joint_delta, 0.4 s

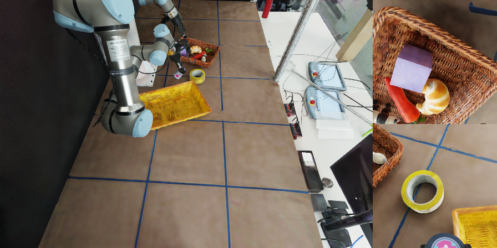R joints 18 -71 125 -84 87 57, 333 -130 170, 31 21 -93, 37 -93 -9, 49. L joints -12 -97 -133 -86 -69 -271, 327 271 159, 47 8 -88, -15 99 1, 87. Camera 425 -1136 1004, -4 57 -82, 100 6 -1

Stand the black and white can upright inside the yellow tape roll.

R402608287715040517459 L500500500500500500501
